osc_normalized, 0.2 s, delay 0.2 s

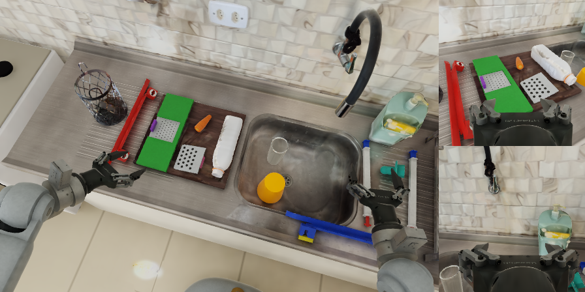R 540 -215 304, 96 15 -24, 16 -99 -1, 102. L 404 418 246, 72 -39 -58, -44 -90 6, 82. Camera 173 102 1025, 40 11 -91, 27 -96 0

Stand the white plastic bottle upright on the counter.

[0.000, 0.000, 0.000, 0.000, 0.000, 0.000, -1.00, 0.081, -0.170, -0.030, -0.013, -0.012, 0.093, -0.61]
